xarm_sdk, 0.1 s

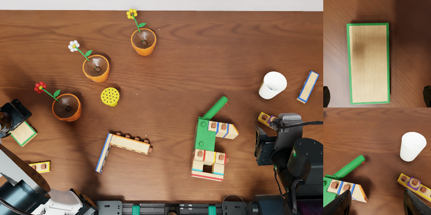R 207 -239 229, 82 5 -57, 6 -100 -1, 50. L 268 504 86, 27 22 -94, 71 -70 4, 90. Camera 24 31 901, 34 0 -94, 0 -100 0
right.set_servo_cartesian([206.8, -239.4, 228.6, -178.8, -54.9, 2.2])
right.set_gripper_position(471)
left.set_servo_cartesian([268.3, 503.6, 86.1, 177.3, -20.5, 46.4])
left.set_gripper_position(840)

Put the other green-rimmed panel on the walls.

right.set_servo_cartesian([207.9, -246.2, 223.6, -179.6, -54.4, 0.8])
right.set_gripper_position(478)
left.set_servo_cartesian([257.6, 506.6, 73.2, 179.2, -19.4, 47.2])
left.set_gripper_position(850)
